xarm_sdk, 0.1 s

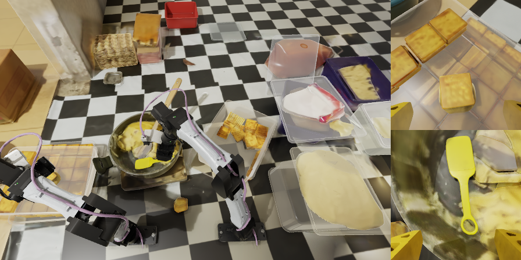R 294 98 212, -1 37 -93, 100 -4 -3, 63. L 198 568 240, 51 52 -68, 72 -70 0, 76. Camera -108 -17 967, 55 -3 -83, -3 -100 1
right.set_servo_cartesian([294.0, 97.5, 212.4, -178.2, -21.9, 87.1])
right.set_gripper_position(569)
left.set_servo_cartesian([197.5, 567.8, 240.2, 179.7, -46.8, 46.1])
left.set_gripper_position(686)

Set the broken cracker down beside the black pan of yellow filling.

right.set_servo_cartesian([302.7, 112.0, 165.1, -179.1, -16.8, 91.3])
right.set_gripper_position(518)
left.set_servo_cartesian([197.7, 567.7, 240.3, 179.7, -46.9, 46.1])
left.set_gripper_position(691)
